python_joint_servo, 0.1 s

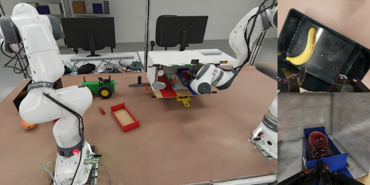R joints 30 12 21 -143 -104 114 153, 465 -249 151, 89 -25 -38, -26 -96 2, 0. L joints 24 27 6 -92 -3 123 92, 592 874 189, 1 1 -100, -86 -52 -1, 59. Camera -546 287 723, 84 -11 -53, -13 -99 1
right.servo_j([0.517, 0.201, 0.372, -2.501, -1.815, 1.998, 2.672])
right.gripper.move(0.000)
left.servo_j([0.413, 0.480, 0.113, -1.608, -0.060, 2.138, 1.597])
left.gripper.move(0.059)

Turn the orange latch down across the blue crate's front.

right.servo_j([0.492, 0.162, 0.359, -2.547, -1.864, 2.061, 2.692])
left.gripper.move(0.060)
